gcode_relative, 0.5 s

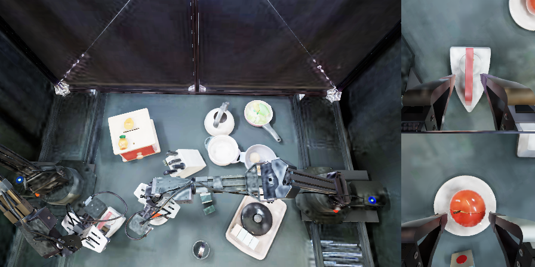R -62 126 34, -15 16 -97, 49 87 7, 60. L -123 300 58, 29 -16 -94, -50 -87 -1, 35. Camera -140 -26 922, 38 1 -93, 3 -100 0

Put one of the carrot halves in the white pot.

T1 G91 G1 X3.0 Y-22.7 Z38.7 A-1.1 B-0.1 C-4.4 S60.1
T2 G91 G1 X1.5 Y3.2 Z33.5 A0.1 B1.2 C6.5 S35.9
